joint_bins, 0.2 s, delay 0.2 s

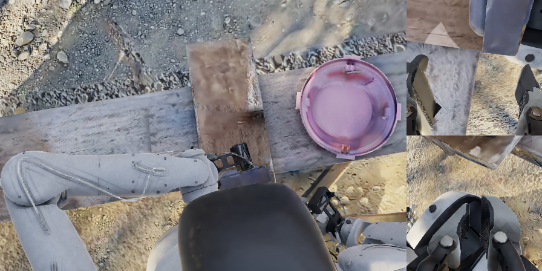R joints -77 1 0 -119 -34 -2 -35, 134 -214 64, 49 71 -51, 59 -70 -40, 10. L joints -1 -66 17 -118 13 16 -63, 249 0 136, 4 -19 -98, -98 -18 0, 75. Camera 184 35 1247, 16 -2 -99, -15 -99 0

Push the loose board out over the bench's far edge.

128 120 128 127 110 144 134 22 126 154 133 118 134 119 137 161
